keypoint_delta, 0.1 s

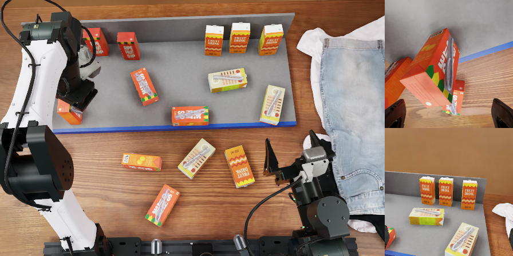R 203 702 201, -20 2 98, 98 0 20, 93. L -318 758 318, -26 96 -12, 88 18 -44, 70. Camera 901, -2 95 31, 100 2 0

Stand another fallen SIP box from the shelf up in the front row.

R500500500500500500500500500 L463481490557495559559525490
